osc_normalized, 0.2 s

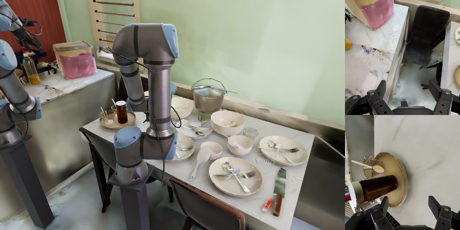R 373 -243 85, 9 66 -75, -9 -74 -66, 82. L 387 441 410, 45 -5 -89, 0 -100 5, 88. Camera -670 -816 769, 82 28 -50, 33 -94 0

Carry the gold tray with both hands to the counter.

[-0.002, 0.002, 0.001, 0.000, 0.000, 0.000, -0.86, 0.185, -0.185, -0.152, -0.093, 0.120, -0.069, -1.00]
